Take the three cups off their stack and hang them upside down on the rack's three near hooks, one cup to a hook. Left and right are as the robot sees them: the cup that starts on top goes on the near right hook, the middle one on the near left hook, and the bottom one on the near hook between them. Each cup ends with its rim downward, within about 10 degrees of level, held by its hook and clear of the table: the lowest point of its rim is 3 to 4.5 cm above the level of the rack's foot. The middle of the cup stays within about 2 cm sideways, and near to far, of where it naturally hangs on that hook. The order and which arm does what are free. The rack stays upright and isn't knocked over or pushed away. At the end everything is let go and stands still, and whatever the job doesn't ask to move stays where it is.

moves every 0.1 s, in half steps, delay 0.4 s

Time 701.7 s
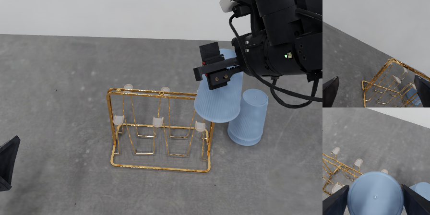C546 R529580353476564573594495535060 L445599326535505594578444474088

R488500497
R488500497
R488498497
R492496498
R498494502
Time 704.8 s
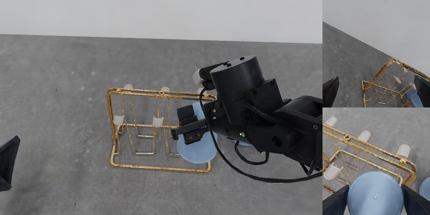C546 R524611352477564573594496533060 L445599326535505594578444474088

R498520500
R498518500
R496518500
R496518500
R498514500
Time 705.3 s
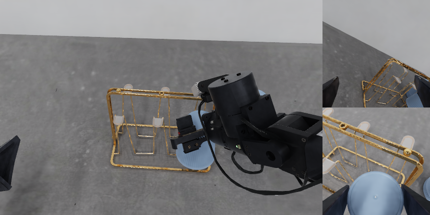C546 R524617352477564574594496533060 L445599326535505594578444474088

R498508500
R498504500
R498504498
R498504498
R498504498
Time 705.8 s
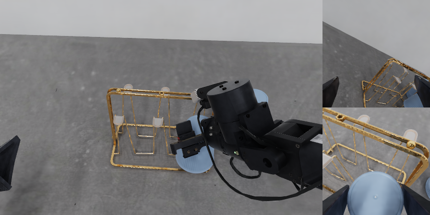C546 R524619352476563574594496533060 L445599326535505594578444474088

hold
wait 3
R500500500500500500520
R500500500500500500520
R500500500500500500517
hold
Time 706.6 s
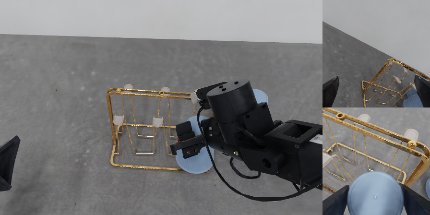C546 R524620352476563574594496534060 L445599326535505594578444474088

hold
hold
hold
R502484500
R502466500
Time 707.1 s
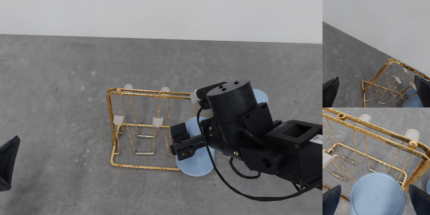C546 R524619352476563573594496534078 L445599326535505594578444474088

R508440498
R514428495
R542444496498502498500
R564468496
R568484498498504498500
R564494504
R569504512498502498500
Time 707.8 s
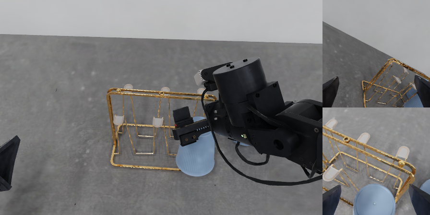C546 R526606353476562575594496534078 L445599326535505594578444474088

R567508516
R562512524498502500500
R558518531
R554520535500502500500
R544520537
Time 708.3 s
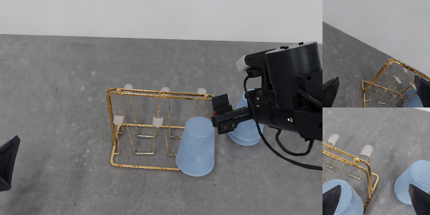C546 R544605356481563575596495529078 L445599326535505594578444474088

R532520538
R522518535502500500500
R516510529
R511504523
R507506520
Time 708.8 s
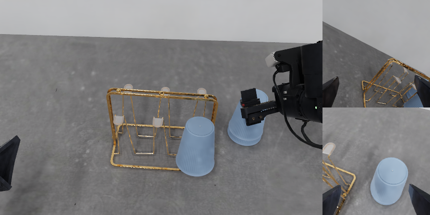C546 R557611364483564575596495526078 L445599326535505594578444474088

R501506516
R499508514
R499506514
R499506514
R499506514
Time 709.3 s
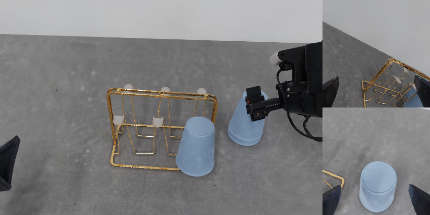C546 R560614369484564575597495525078 L445599326535505594578444474088

R499504510
R498500506
R498498502
hold
hold
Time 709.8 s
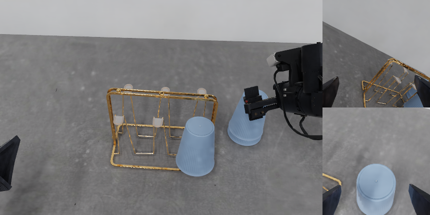C546 R560616371484564575597495525078 L445599326535505594578444474088

R497512512
R495524520
R495530520
R497516512
R497512510
